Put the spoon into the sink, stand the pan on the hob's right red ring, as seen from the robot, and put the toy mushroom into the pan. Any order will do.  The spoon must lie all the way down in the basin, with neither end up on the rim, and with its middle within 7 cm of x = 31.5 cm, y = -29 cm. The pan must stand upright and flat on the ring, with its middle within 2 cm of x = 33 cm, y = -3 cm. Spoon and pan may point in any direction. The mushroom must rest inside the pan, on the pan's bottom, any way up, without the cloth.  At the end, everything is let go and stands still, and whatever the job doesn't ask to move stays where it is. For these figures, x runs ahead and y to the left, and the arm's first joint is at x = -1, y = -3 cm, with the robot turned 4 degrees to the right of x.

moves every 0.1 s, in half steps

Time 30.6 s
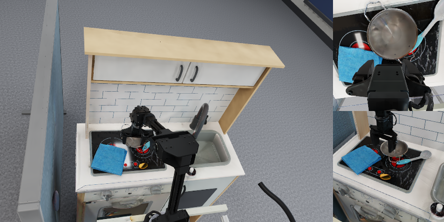C545 R517698391501600498400501493056

R518500515500516500495
R538500529500534500495
R564500548502554501487
R589504558499568502489
R592514558499574502485
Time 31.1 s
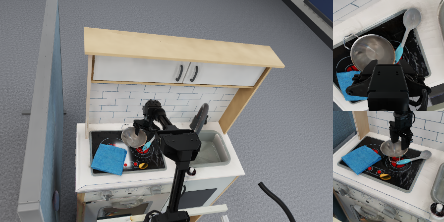C545 R526697400501600502402500522042

R585524555499576502490
R554538532497544503495
R528548513496514502500
R510532503496506502500
R501514498
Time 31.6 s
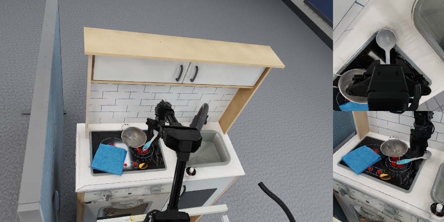C545 R538705408501600499415501552032

hold
hold
R499522502
R502542501
R503544497
R502534494
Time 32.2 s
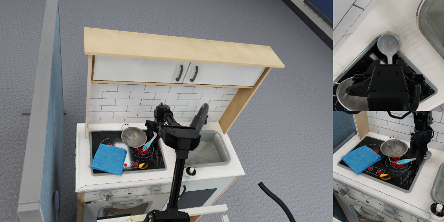C545 R538709409500600502415499553032

R499518494
R501510496
R501504496499502502468
R501504496499502502468
R500504497499502502483
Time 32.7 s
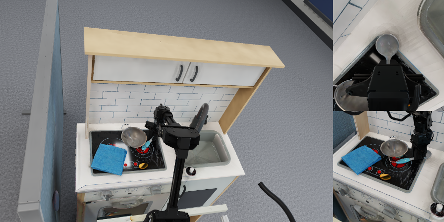C545 R538711409500600502415499553009

R501504496499502502492
R500504497500502500492
R500504497500500500492
R505490497
R511478496
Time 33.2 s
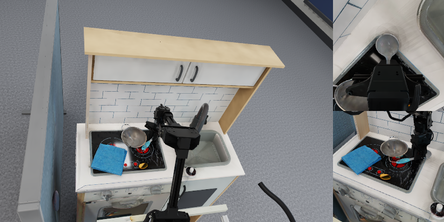C545 R538711409499600502415499553009

R531468494
R551466488
R550466492
R541470495
R521478497
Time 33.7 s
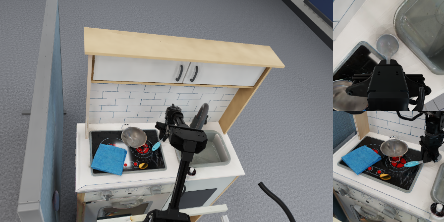C545 R548707407500600501416499554009

R506484499
R498488499
R498490499
R497490500
R497490500
R497492500
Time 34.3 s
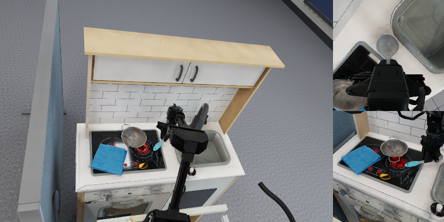C545 R549706407500600500416500554009

R499494502
hold
hold
hold
R509494479500504500492
R520484457500508500492
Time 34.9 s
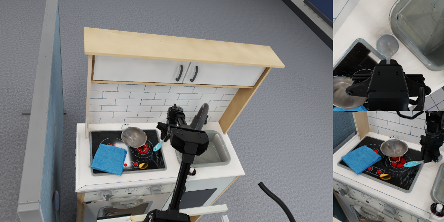C545 R549705404500600499416500555009

R540472427503514500492
R558464408503518500492
R583462415504522498492
R603466435506526499492
R624480473506528499492
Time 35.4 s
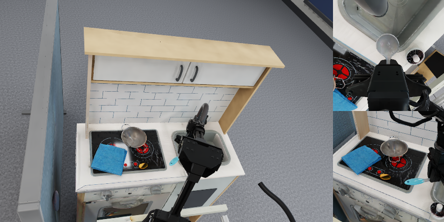C545 R563698386499600499423500564009

R635492500503528500492
R636506521500526500492
R632518529496526502492
R602540556496518502492
R576558578496512502492
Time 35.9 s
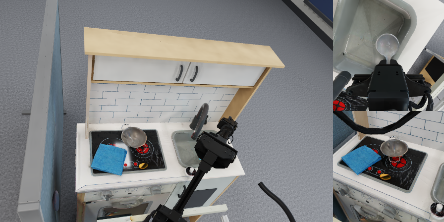C545 R595696393501600504437498578009

R540582580495506503492
R518596575
R503604544
R493608521
R496596507
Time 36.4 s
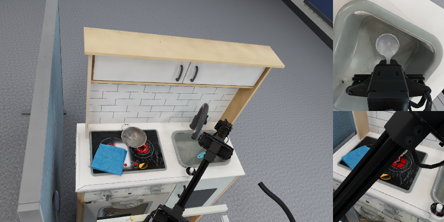C545 R601718407499600501438499579009

R499584502
R499558502
R497540503
R497522503
R497514503
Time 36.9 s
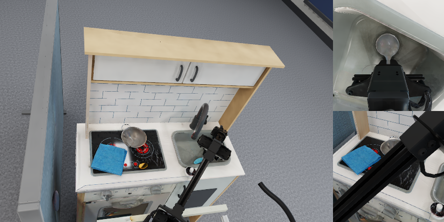C545 R601727407499600500438499579009

R500510503501502498516
R499508504501502498516
R499510502500502500512
R499510502
R499508502
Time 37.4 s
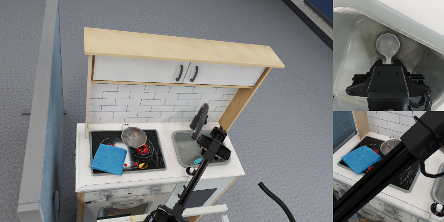C545 R601728407499600500439499579024

R499504502
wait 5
R500478500
R500454500
R500424497
R503398497
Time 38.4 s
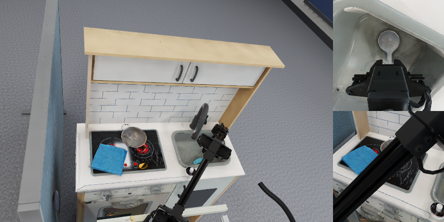C545 R600721407499600500439499579024

R497400472504492501500
R491414445505484504500
R472440415505470509500
R460460397510462513500
R431468414510464513500
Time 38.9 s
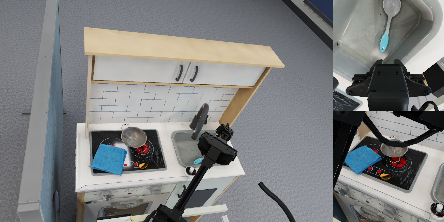C545 R591707391489599502422490562024

R406470441508466512500
R386470471510462513500
R374474492510458513500
R374478518510456513500
R374480533510456513500
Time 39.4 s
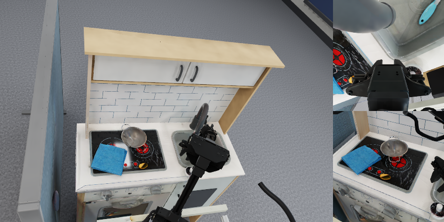C545 R564702388475597504410475535024

R378482547509456515500
R380482557507456514500
R389490559505460512500
R391500553503462513500
R419514532501472508500
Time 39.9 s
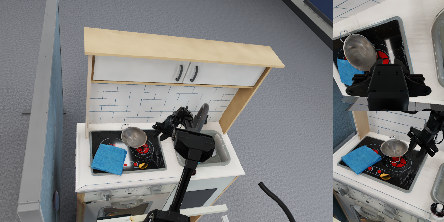C545 R540698402465594503407465506024

R447526513501480506500
R475518502500488503500
R493508499
hold
hold
hold
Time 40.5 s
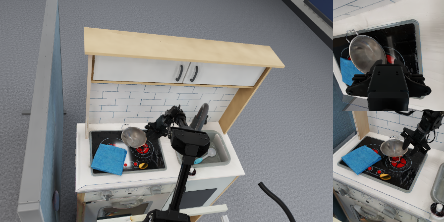C545 R533702403462593499407462499024

R493510499
R481524498
R478532495
R481532495
R488528493
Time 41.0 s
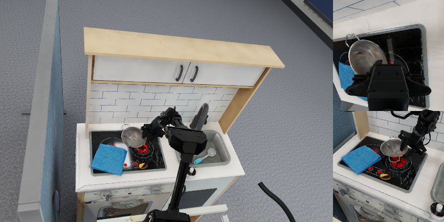C545 R529706405462593501407462497024

R494520495
R497512495
R498506496
R498502496497498500476
R499504494497500500476
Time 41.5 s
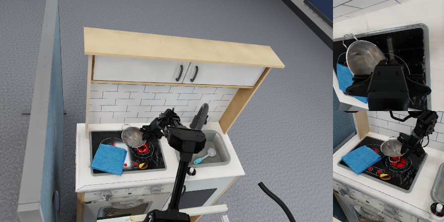C545 R529708404462593501407462497011

R498502496497500500490
R498502496497500500495
R501504496
hold
R500484497
R498468499
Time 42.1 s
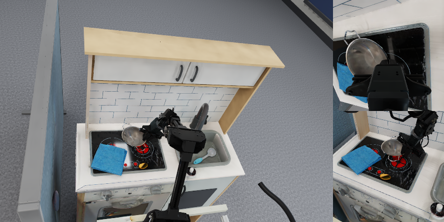C545 R529708404462592499408462498005

R500460500
R502458501
R502466504
R503478505507498498496
R503488503
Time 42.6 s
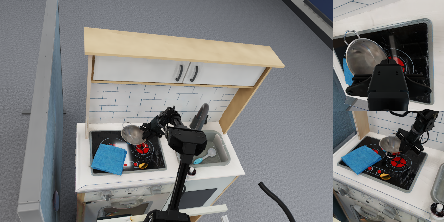C545 R528704403460592498408460499005

R503486503
R503488503
R503488505
R503492503
R502496501
R502496501
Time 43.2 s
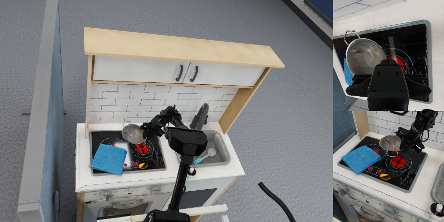C545 R528703403461592499408461498005

hold
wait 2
R518500491
R534500481
R548506477
R555518471
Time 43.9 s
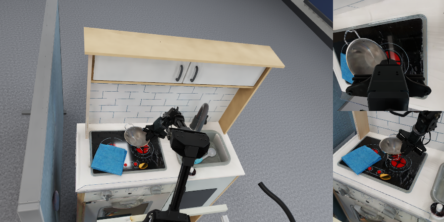C545 R532703400461592498408461495005

R541528482
R517534496
R503530500
R503528497
R501522496
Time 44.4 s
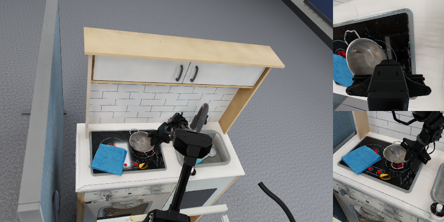C545 R537707399463593500407463494005

R498514496
R498508499499502502517
R500508500499502502517
R498510499497502503512
R498508499
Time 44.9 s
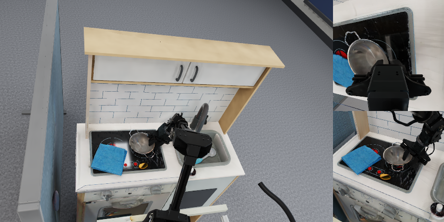C545 R536708398463593499407463495021

R500506500
R500504500
hold
hold
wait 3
R509480502
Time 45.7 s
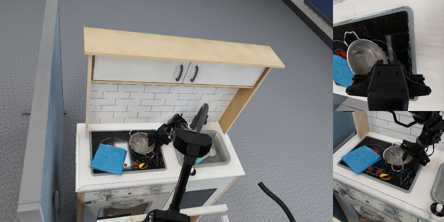C545 R536708398462592499408462496021

R518460500
R535442490498500496500
R550428487502500491500
R576446467504500480505
R596472447504500470505
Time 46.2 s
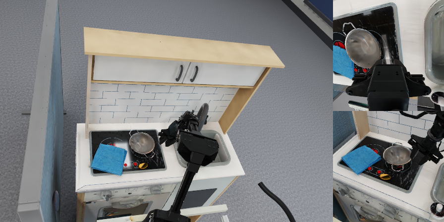C545 R548698394469595498405469495024

R603486435502500466506
R603490432502500466500
R598492435503500468506
R594498437504502470500
R566510458502502478500
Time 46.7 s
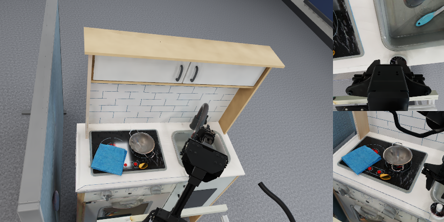C545 R571699379494600500400494496032

R537518474500500487500
R517512488501498493500
R506504492
R504498495
R503498497
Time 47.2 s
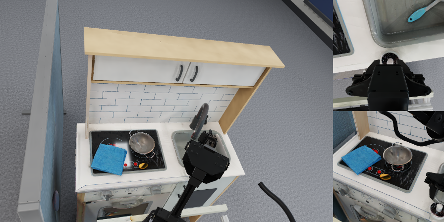C545 R574700377498600501400498496033

R503498497
R503498497
hold
hold
hold
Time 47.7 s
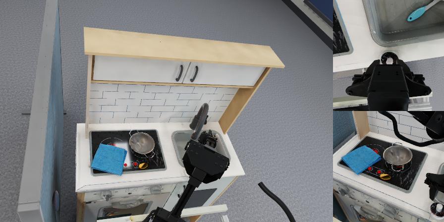C545 R575700376498600501400498495033

R503520500
R504542498
R503538497
R498532496
R498516499
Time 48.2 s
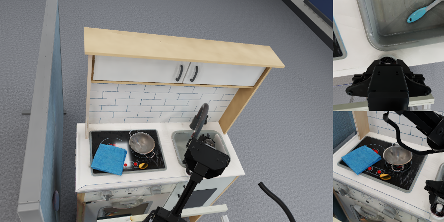C545 R576706377500600502400500495033

R500508497
R498504499499500502467
R498502499499500502467
R500502500499500502482
R500504500499502502488
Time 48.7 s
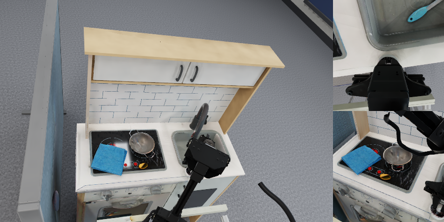C545 R576707377500600502400500494013

R498502499499502502488
R500502500499500502488
R498484499
R498466499
R500458500
R500454500
R502468501
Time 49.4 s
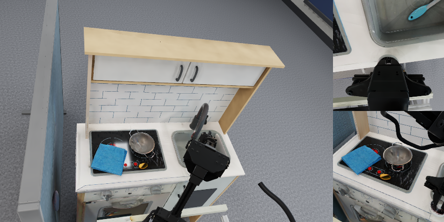C545 R575702376498600499400498494013

R501484498
R500490500
R502490501
R502490501
R500490500
R502492501
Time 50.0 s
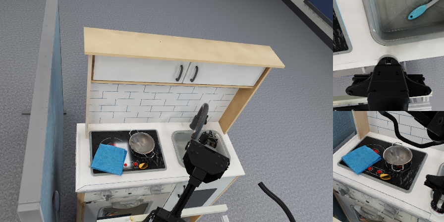C545 R575701376498600499400498495013

hold
hold
hold
R477490512
R454484521
R417474538
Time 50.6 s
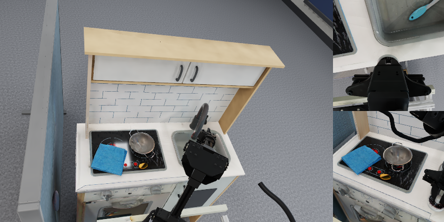C545 R571698377498600499400498499013

R387468549
R372470555501492498490
R368476557501492498490
R364488554500490500490
R363500553500490500490
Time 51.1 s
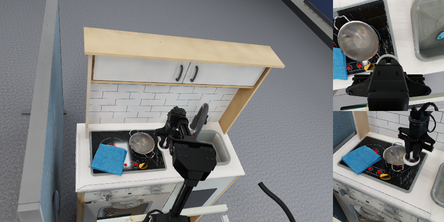C545 R542690392499600503400499499013

R383532541496492499490
R404552532494492501490
R446570515496494499490
R476578504
R491562498
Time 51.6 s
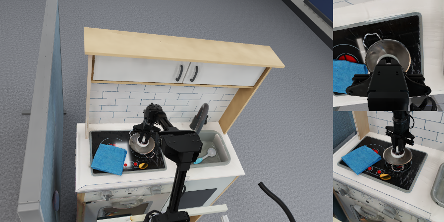C545 R527700399498600502400498496013

R495544493
R495524496
R495514496
R494512498497500500518
R494512498497500500518
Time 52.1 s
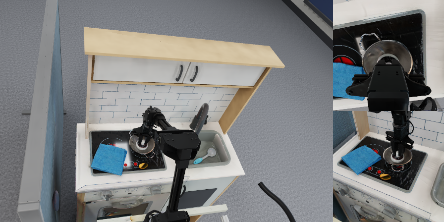C545 R527704398499600501400499496022

R495512496498500499513
R497508497
R497504500
hold
hold
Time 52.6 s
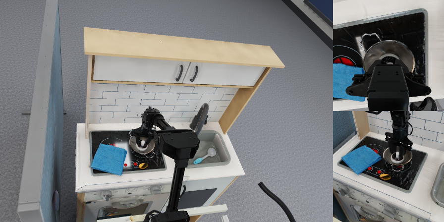C545 R526705398499600501400499496029

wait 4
R500474500
R500446500
R505424475500500500515
R510408456504500501515
R512422451506500502520
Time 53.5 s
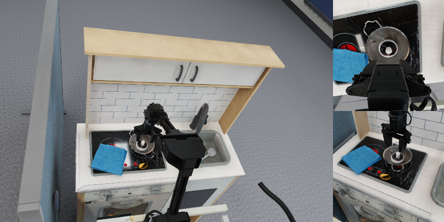C545 R527694393499600499400499496043

R511446449503500503513
R507472470500500500507
R503486490
R501494496
R503494497
R503492497
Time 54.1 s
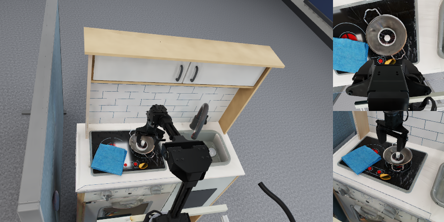C545 R528689387499600500400499495056

R501494496
R501496498
R501496498
hold
hold
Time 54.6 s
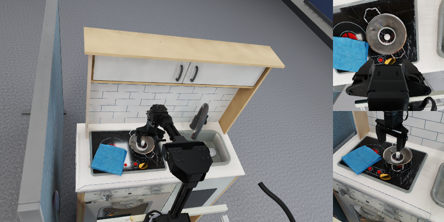C545 R528688387499600500400499495056

hold
hold
hold
hold
hold
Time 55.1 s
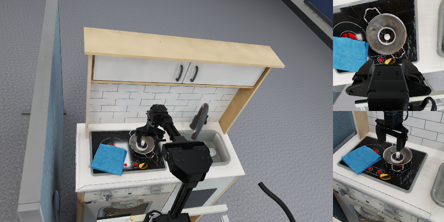C545 R528688387499600500400499495056

hold
hold
hold
hold
hold
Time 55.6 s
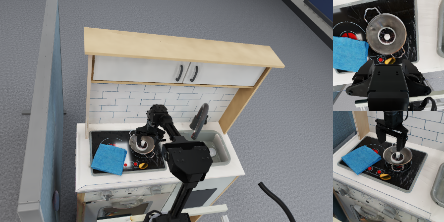C545 R528688387499600500400499495056

hold
hold
